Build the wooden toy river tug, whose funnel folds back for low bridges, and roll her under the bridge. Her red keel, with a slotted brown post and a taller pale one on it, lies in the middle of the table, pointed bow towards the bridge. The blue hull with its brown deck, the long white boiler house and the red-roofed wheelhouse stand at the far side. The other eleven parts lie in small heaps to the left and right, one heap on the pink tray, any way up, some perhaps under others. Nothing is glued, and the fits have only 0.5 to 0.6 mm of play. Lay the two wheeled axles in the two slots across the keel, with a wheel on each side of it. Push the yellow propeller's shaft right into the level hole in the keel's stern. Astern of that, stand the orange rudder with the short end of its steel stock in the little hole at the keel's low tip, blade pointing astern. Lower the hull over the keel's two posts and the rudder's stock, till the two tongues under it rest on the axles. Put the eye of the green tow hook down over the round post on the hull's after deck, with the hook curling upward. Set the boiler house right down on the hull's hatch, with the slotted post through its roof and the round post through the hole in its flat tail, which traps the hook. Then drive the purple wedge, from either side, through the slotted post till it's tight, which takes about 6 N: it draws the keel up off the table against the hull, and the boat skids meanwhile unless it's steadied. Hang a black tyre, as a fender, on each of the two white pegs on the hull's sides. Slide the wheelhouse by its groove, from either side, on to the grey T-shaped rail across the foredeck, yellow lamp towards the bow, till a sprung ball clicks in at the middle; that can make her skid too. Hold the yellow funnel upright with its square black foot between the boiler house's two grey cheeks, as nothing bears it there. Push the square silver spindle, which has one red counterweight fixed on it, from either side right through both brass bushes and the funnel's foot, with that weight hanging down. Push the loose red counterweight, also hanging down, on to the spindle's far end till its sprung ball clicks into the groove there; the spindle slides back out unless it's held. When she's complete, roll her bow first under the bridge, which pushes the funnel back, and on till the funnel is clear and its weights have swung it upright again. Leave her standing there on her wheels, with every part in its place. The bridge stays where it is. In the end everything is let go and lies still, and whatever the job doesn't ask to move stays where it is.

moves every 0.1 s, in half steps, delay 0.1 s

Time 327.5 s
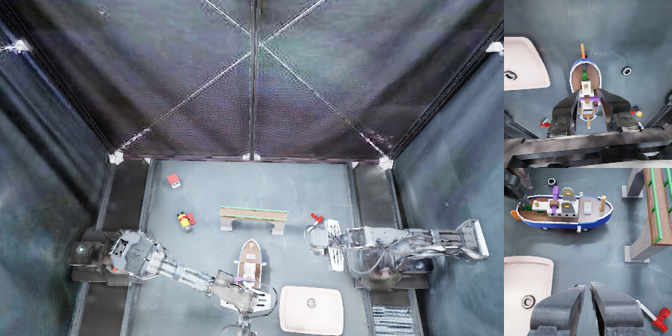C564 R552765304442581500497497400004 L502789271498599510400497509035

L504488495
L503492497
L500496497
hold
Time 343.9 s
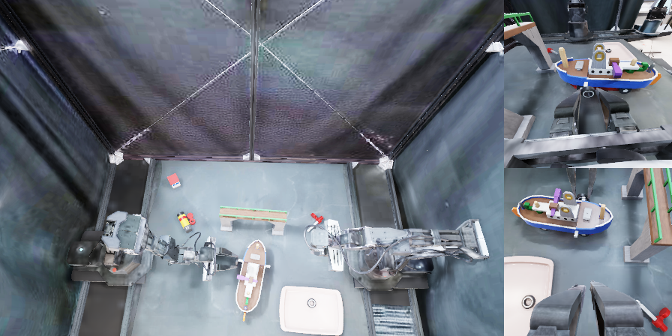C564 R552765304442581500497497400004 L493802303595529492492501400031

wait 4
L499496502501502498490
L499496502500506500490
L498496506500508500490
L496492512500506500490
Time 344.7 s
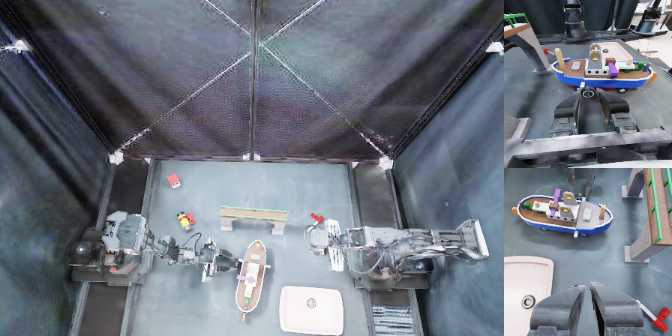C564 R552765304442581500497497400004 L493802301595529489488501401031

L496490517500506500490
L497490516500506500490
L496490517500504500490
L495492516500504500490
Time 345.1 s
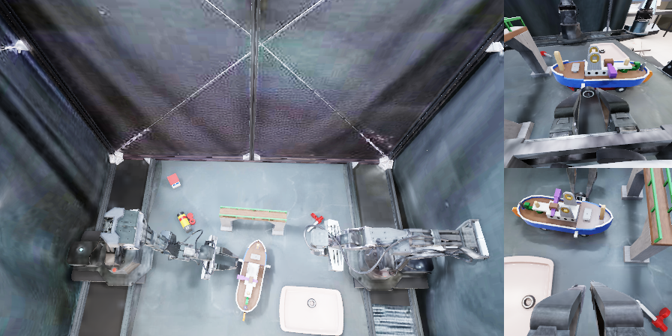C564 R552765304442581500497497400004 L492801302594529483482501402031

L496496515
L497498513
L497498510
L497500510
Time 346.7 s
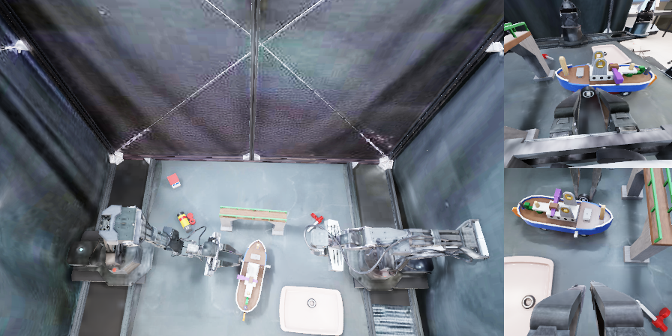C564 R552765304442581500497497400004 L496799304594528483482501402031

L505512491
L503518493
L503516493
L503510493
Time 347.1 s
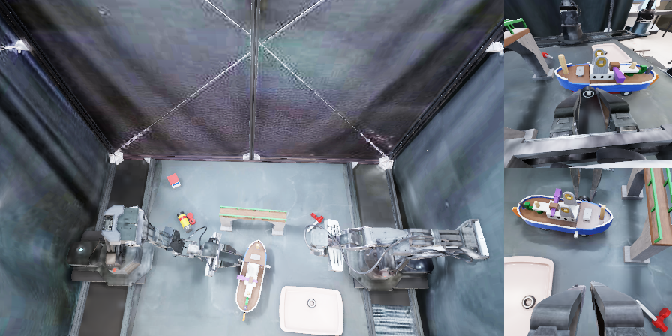C564 R552765304442581500497497400004 L496801304594529483482501402031

L502508491
L503508493
L502506491
L499506494
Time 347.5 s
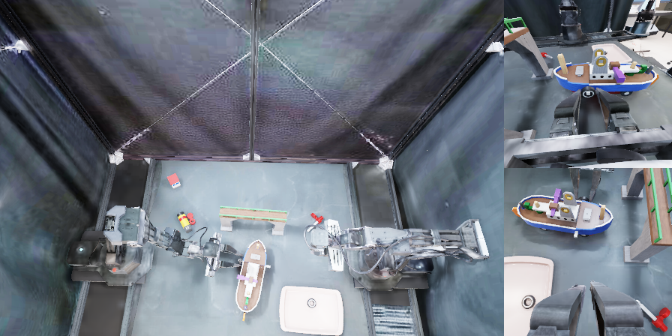C564 R552765304442581500497497400004 L496801304594529483482500402031

L501504496
hold
hold
hold
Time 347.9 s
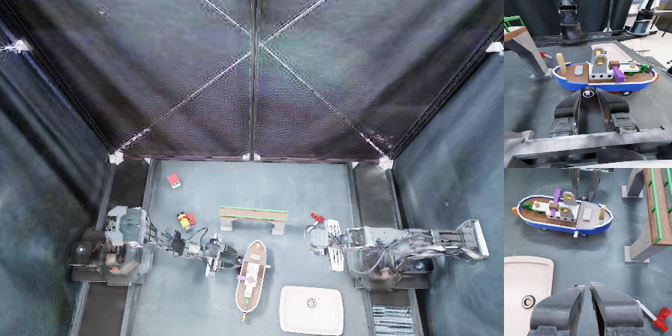C564 R552765304442581500497497400004 L496802303594529482482501402031

hold
L498500499500500500514
L498500499500500500508
L498500499500502500506
hold
L499500504
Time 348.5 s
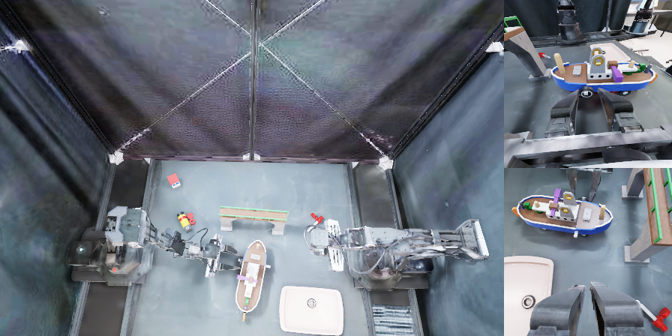C564 R552765304442581500497497400004 L496802302594529481480501402039

L501500506
R489514481494500488500 L489498507
R482528462488500477500 L478494508
R471534441484500469540 L466488511
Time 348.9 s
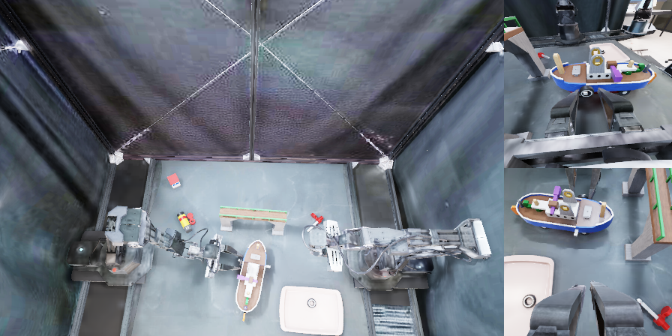C564 R552767303446584499496496400004 L496802302594529481480501402039

R467534430484500466540 L460476511
R474522446489500476536 L467478509
R479522447490502477517 L478454505498498490500
R478526438489502473506 L483430502497500485500
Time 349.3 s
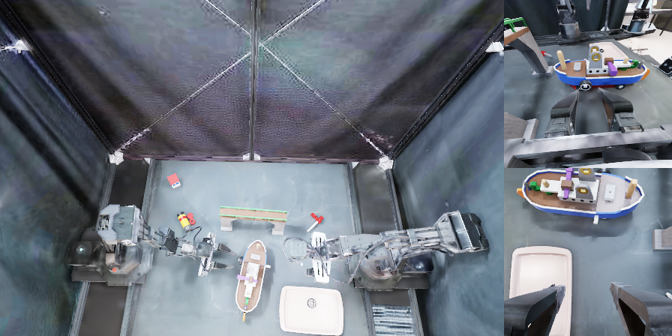C564 R547773294463592492493488401051 L490800303594529481480501402039

R482524442490500477500 L487430500499500486500
R488526444493502477500 L496432489496504489500
R496530445495504475500 L506432474493508492500
R498532445496502473500 L509432466493510492500
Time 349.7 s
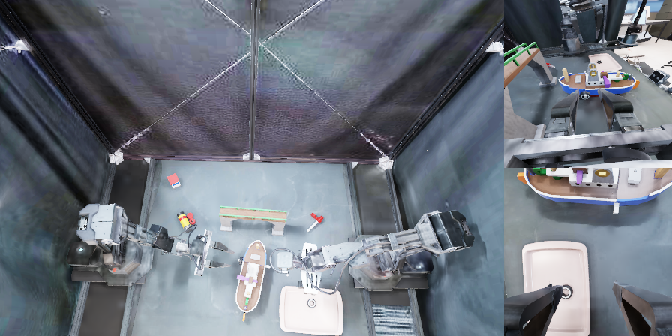C564 R544780285478597488488485402054 L489788302595522480479501402039

R509536448497500475500 L521444448493516497500
R515540453500502474500 L531454433492520504500
R519540454500502474500 L535462428492522507500
R526540459503500474500 L536474424494520511500
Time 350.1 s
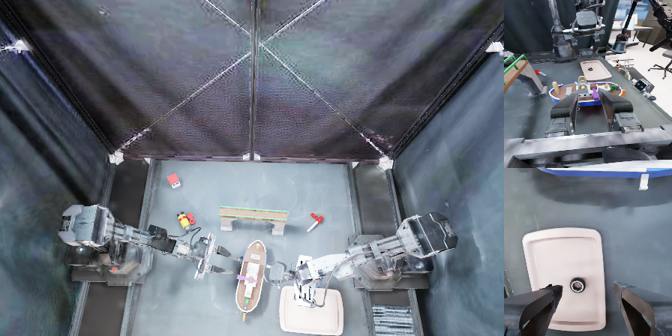C564 R546789277495599487483487402054 L492780294593521470470495405039

R530542463503500474500 L539484423496518515500
R535542466504500473500 L538488418498518519500
R535540472504500475500 L541496420501514521500
R536538475506500477500 L542506423502510523500
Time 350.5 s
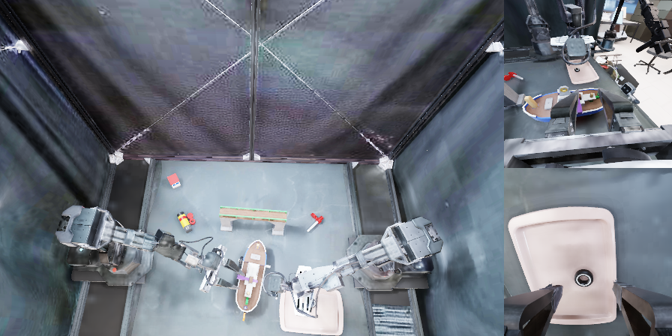C564 R551798271513599490480493402054 L498779281586530460461489409039

R537536476506500477500 L543510421504510524500
R525520482504500485500 L530504447503506515500
R513502487502498494500 L533502450506502512500
R503492493 L541502443507498516500
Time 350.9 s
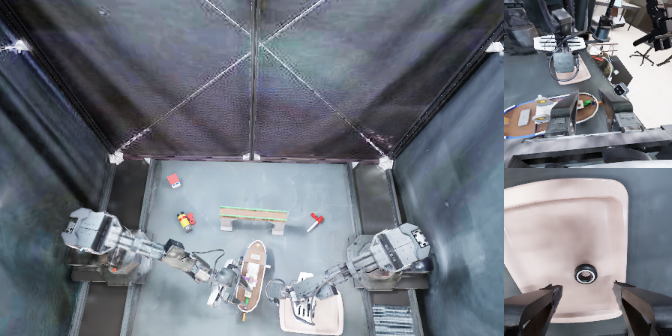C564 R556805269525597493479499402054 L504781269580542456459485410039

R502490494 L547502432509498518500
R501490496 L549498429510494516500
R501490496 L555494432513488513500
R501490496 L549490439512486507500
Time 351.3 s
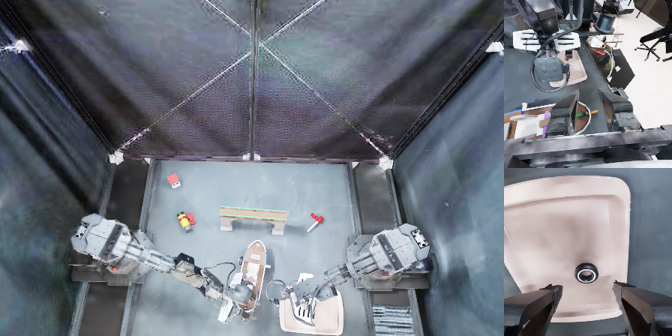C564 R557805268526596494480499402054 L512783259575554462464484408039

R498492496 L545486444509484505500
R498494499 L537480461506486499500
R500496500 L542476457508482496500
L543474460508484493500
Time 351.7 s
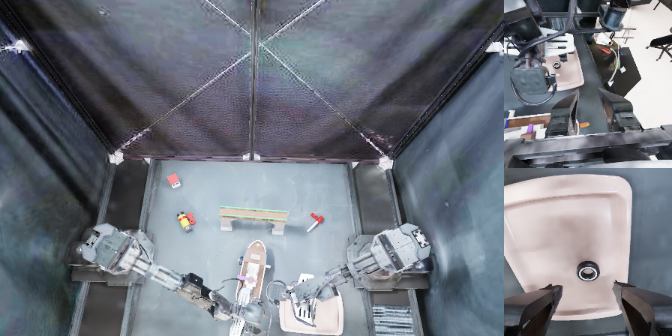C564 R557805268525597494480499402054 L518784250575560472474487404039

L544468448508476491500
L548462441506468487500
L535466454507476488500
L525478456507476485500
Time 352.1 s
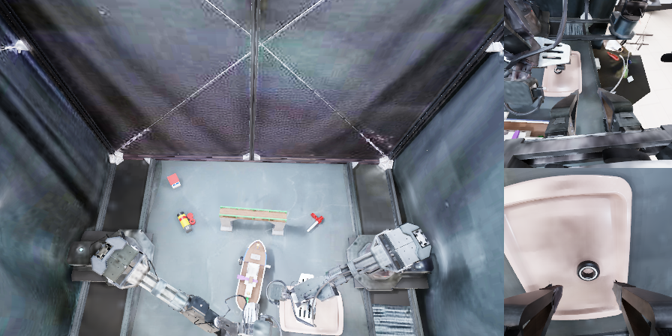C564 R557804268525597494480499402054 L525782244579559485488491401039

L526486462505472484500
L521488474506478487500
L509492479505488491500
L506498492504492495500
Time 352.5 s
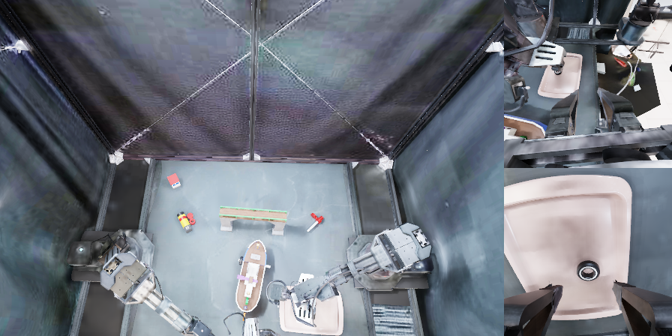C564 R557804268525597494480499402054 L528784237583555500503496400039

L505502497504492495500
L504496495502494494500
L502492491501496496500
L502490491
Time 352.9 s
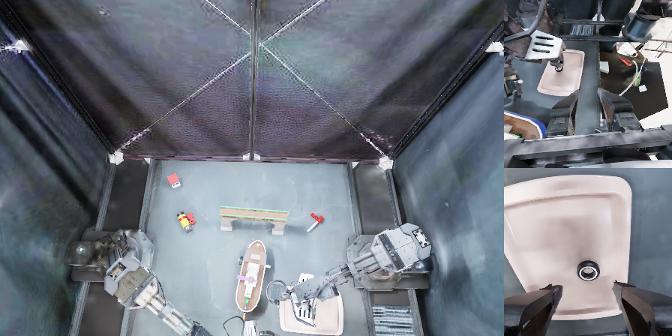C564 R557804268525597494480499402054 L527789237583556505507499400039

L505490494501496496500
L505492494501496496500
L503488493499496494500
L502482491499498494500
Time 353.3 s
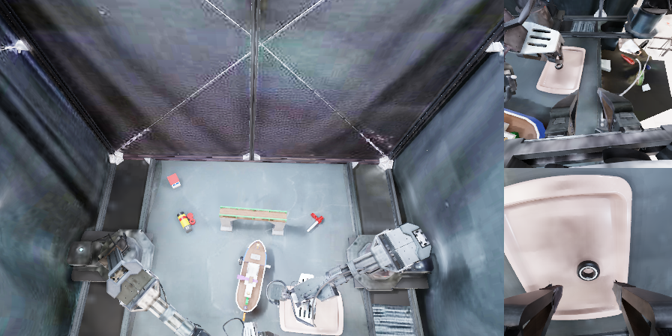C564 R557804268525597494480499402054 L527792237582556508509501400039

L506476492498498493500
L506472492498500493500
L505474494498500493500
L505474494499500494500
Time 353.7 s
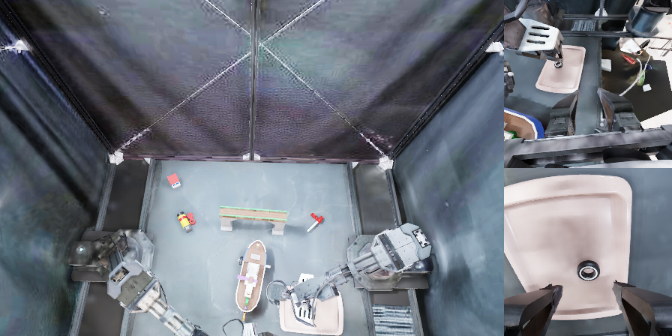C564 R557804268525597494480499402054 L527792236582556508509501400039

L505474494499500494500
L505476494
L502480494
L503484497
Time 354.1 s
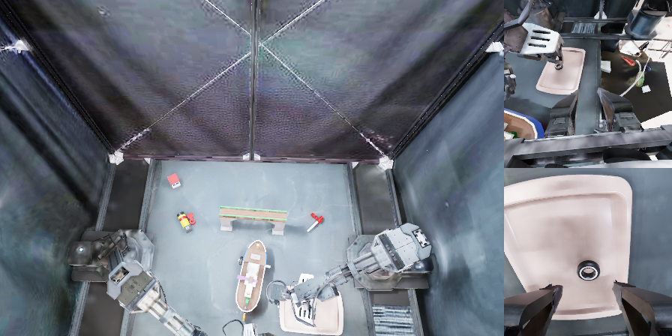C564 R557804268525597494480499402054 L527791236583555508509501400039

L501490498
L502490501
L500492500
L500490500
L500494500
L500494500
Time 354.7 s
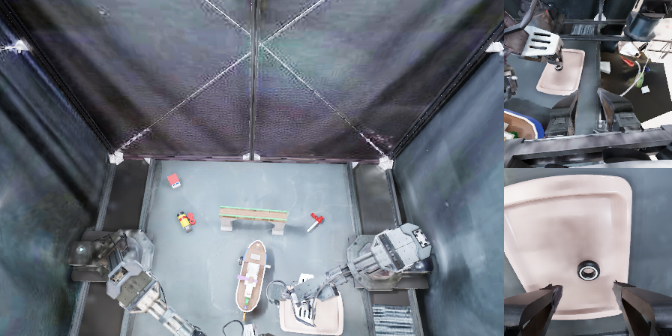C564 R557804268525597494480499402054 L528790236583554508509501400039

hold
hold
hold
hold
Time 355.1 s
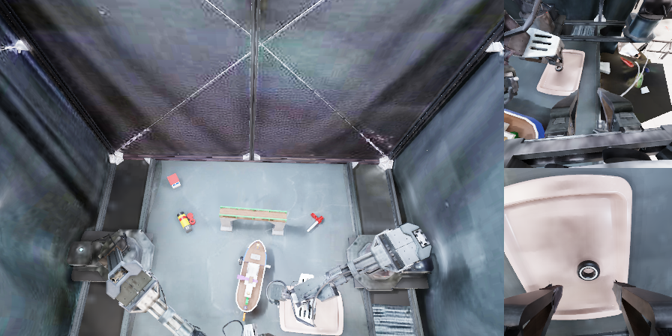C564 R557804268525597494480499402054 L528789236584554508509501400039

hold
R503516500
R506530499
R512542502
R516550500
R516542500
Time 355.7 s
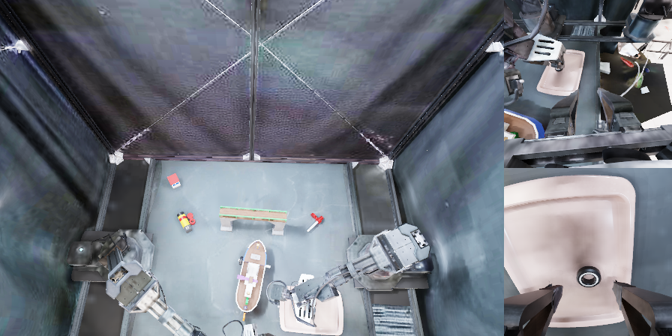C564 R557808267523597493479498402054 L528789236584554508509501400039

R513534500500500497500
R512522502
R510514503
R509510502
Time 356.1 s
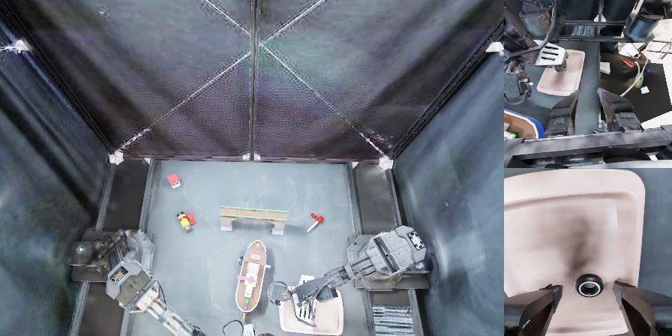C564 R558812267523597493479498402054 L528789236584554508509501400039

R509510502
R506508502
R506506502
R504504501500498500460
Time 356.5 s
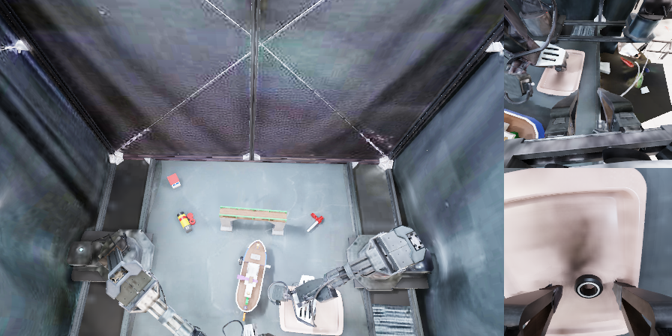C564 R558813267524597493479498402054 L528789236584554508509501400039

R503504503500498500460
R500500500500500500461
R500500500500500500470
R500500500500500500470
